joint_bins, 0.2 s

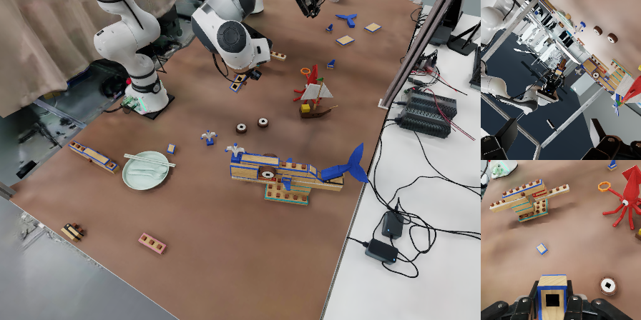R joints -18 -1 8 -122 36 97 -104, 457 -443 297, -22 62 -75, 95 -2 -30, 32. L joints -42 16 23 -131 -109 95 -80, 471 106 295, 0 -100 0, 71 0 -71, 86. Camera 838 -1160 901, -28 50 -82, 88 48 -1

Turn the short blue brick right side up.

131 129 131 126 138 130 133 0 128 128 128 128 128 128 128 249
